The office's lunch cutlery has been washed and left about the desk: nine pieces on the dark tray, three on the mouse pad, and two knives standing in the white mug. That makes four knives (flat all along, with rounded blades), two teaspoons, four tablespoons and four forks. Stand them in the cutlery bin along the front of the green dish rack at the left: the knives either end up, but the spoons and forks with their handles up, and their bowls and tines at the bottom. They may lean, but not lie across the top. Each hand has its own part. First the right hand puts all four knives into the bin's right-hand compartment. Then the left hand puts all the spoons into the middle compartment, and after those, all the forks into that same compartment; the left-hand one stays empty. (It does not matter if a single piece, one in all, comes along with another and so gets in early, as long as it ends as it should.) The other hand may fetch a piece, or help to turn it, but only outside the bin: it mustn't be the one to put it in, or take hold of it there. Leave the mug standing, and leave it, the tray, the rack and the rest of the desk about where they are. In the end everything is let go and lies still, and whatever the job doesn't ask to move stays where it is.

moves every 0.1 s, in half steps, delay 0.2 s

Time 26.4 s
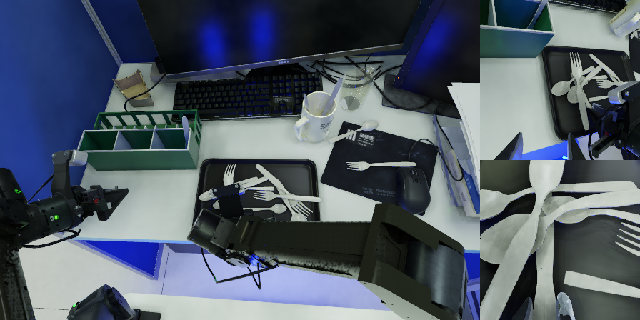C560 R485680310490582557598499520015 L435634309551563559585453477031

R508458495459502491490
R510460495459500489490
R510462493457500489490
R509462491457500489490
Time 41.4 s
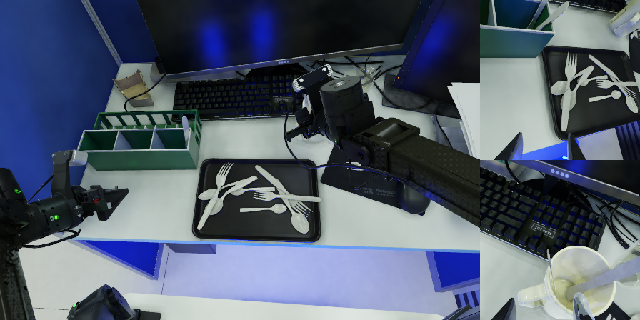C560 R531639358481556580592481535036 L435634309551563559585453477031

R502496500
R502496500
R502496500
hold
hold
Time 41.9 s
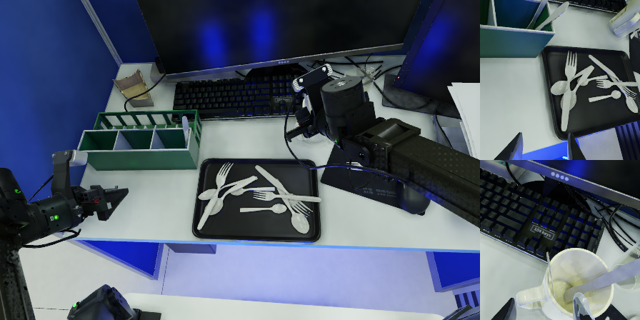C560 R531639358481556581591480535036 L435634309551563559585453477031

hold
hold
R499508510500494500500
R495518522498490500500
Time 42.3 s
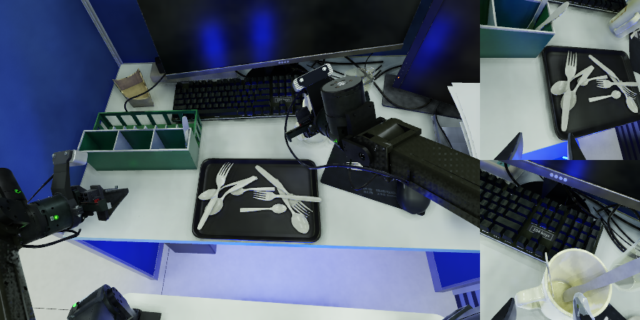C560 R531638358481556581592480535036 L435634309551563559585453477031

R488530537498484502500
R487538547496478502500
R485530543498484502500
R484522533500490502500
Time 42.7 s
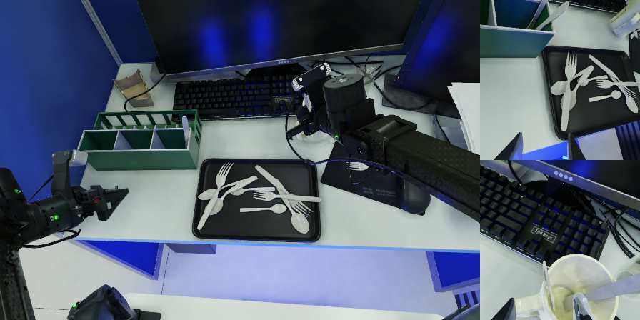C560 R531642362476556579589481540036 L435634309551563559585453477031

R487510517502494502464
R493504509502496502464
R496500504500498502478
R496502502
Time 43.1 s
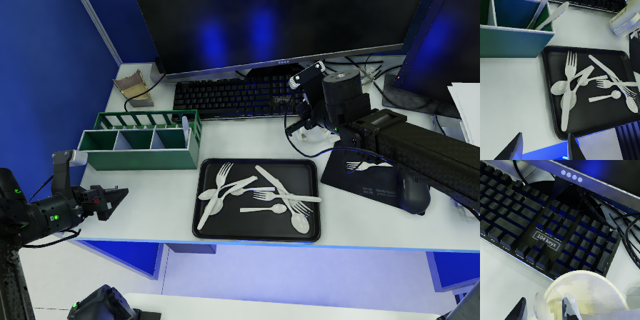C560 R529646367472556578587481545012 L435634309551563559585453477031

R498504500
hold
hold
R498496500
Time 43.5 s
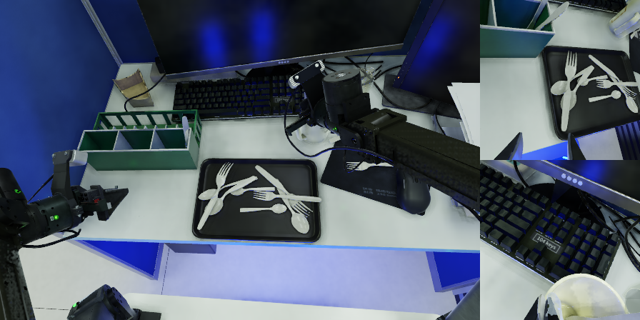C560 R529646367472556578587481545002 L435634309551563559585453477031

R498488498
R496470496
R494452496
R492432495
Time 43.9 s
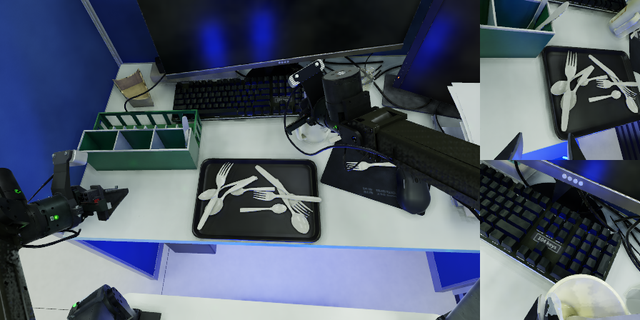C560 R529645368472557577587481546002 L435634309551563559585453477031

R494422494
R495424492
R497426490
R497428490
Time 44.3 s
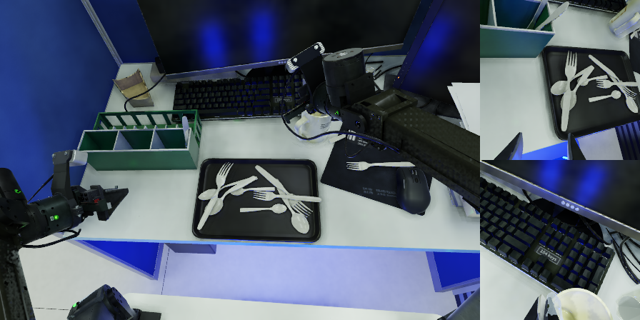C560 R527634368471556577587482546002 L435634309551563559585453477031

R497426492
R499426492
R499428492
R500460494
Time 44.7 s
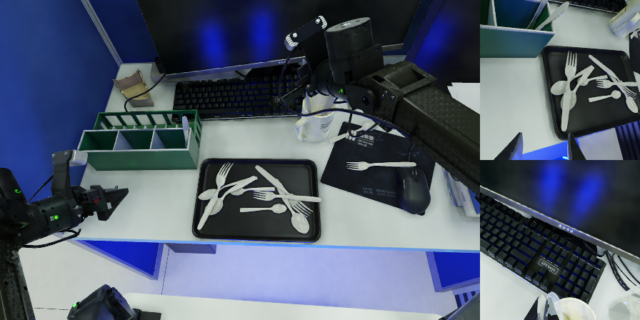C560 R526619367470556577587482547002 L435634309551563559585453477031

R502490496
R502508498
hold
hold
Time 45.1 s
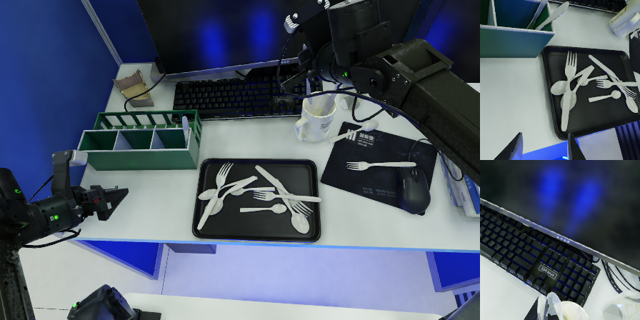C560 R525612366470556577587482547002 L435634309551563559585453477031

hold
hold
R492490497500498502499
R482484495500494504499
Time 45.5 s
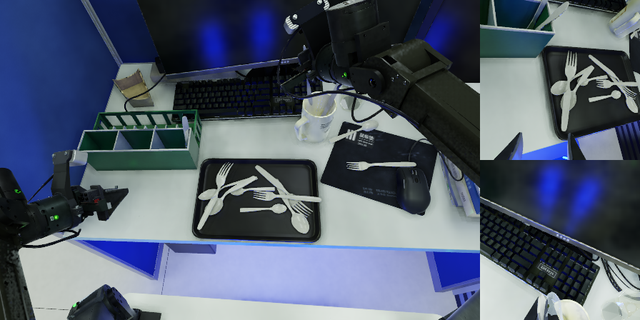C560 R526612366471557577587482546002 L435634309551563559585453477031

R459474487499486510499
R442472478497478516499
R430476471495474518499
R428480469495474518499
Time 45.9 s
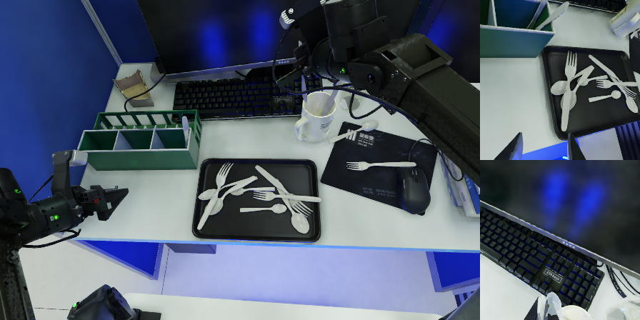C560 R521609365466555576585485550002 L435634309551563559585453477031

R426486469495476518499
R426490469497476518499
R424492471497476520499
R424492471499474520499
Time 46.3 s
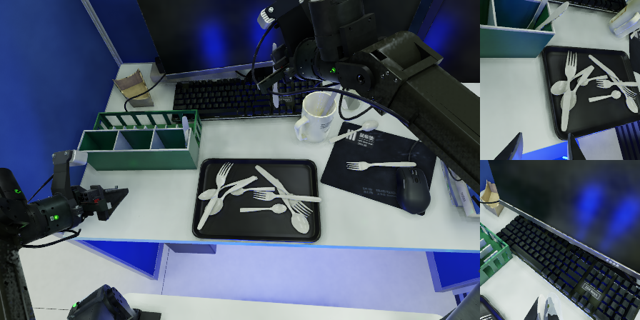C560 R508605360449552568578495562002 L435634309551563559585453477031

R422498473497474520499
R422502473497474520499
R420504477497474520499
R422504479499474520499
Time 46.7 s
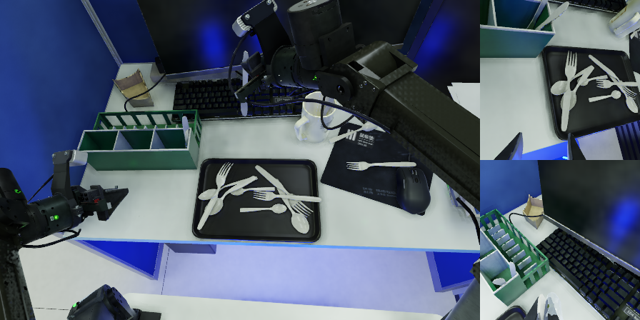C560 R494605355434546559568505573002 L435634309551563559585453477031

R421506483499476520499
R421504487499476520499
R421508493499480516499
R426508499501486512499
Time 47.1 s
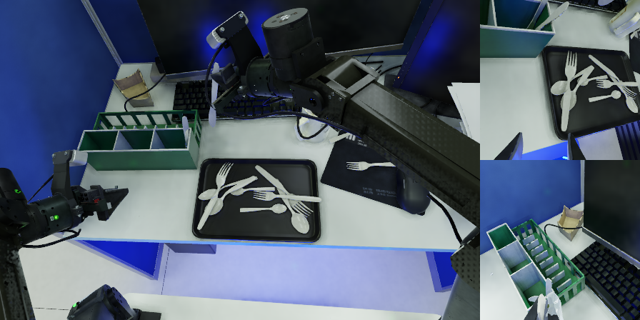C560 R480608352421539548556513582002 L435634309551563559585453477031

R430510505501492508499
R435512510500496504499
R449512515
R459516519
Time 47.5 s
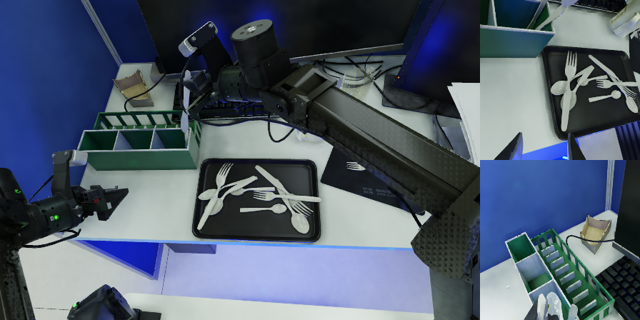C560 R466611352416535541549517585002 L435634309551563559585453477031

R471520518
R479526513
R488536507
R494538502
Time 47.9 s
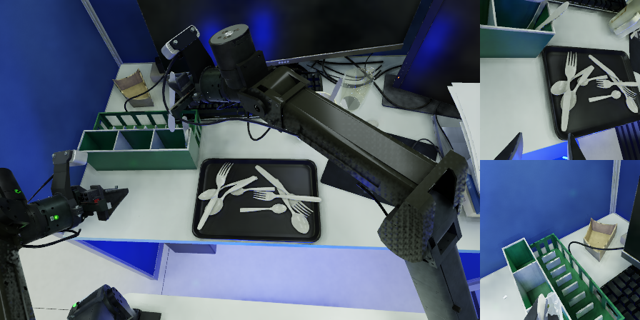C560 R459615356416535541549518585002 L435634309551563559585453477031

R498546502
R500550500
R500550500504498506499
R502542502504498506499
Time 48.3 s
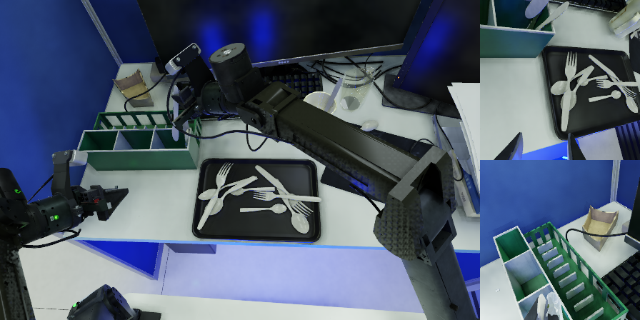C560 R458626356417537541550518585002 L435634309551563559585453477031

R502520502506498506499
R500516502504498504499
R498522500
R500524500
